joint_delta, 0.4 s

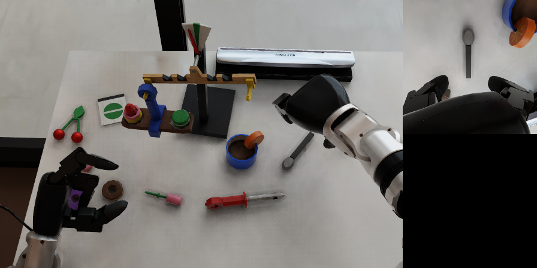R joints -57 -50 72 38 -32 -11 -13, 383 -185 44, 14 -10 -98, 65 76 2, 57, tips -16 43 127, -17 110 125, -48 37 56. L joints -13 41 -42 34 -12 -65 34, 259 112 119, 5 -99 14, 76 13 64, 45, tips 26 58 123, 28 112 129, 51 42 48. Camera -3 -26 708, 50 2 -87, -2 -100 -4

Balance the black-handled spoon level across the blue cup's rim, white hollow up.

R508563514618485468447463t503519498i504486498 L500500500500500500500506t500500500i500500500m500500500
